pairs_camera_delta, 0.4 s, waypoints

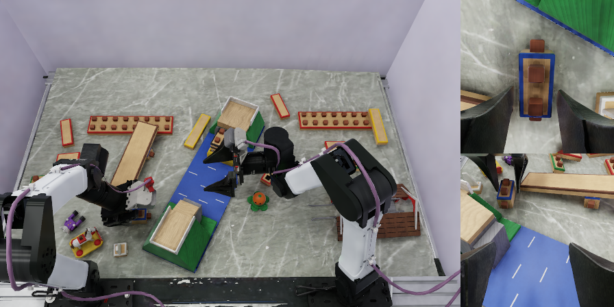R -58 52 976, -100 8 2, -5 -85 52, 78. L -262 161 1005, 51 43 74, 5 85 -53, 46. Camera 974, 3 -52 -85

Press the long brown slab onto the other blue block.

R: position x=+0 y=+0 z=+0 rotation rx=+0.1 ry=-0.1 rz=+0.0 | L: position x=-7 y=-5 z=-24 rotation rx=-1.7 ry=-0.4 rz=+0.3 grip=+1
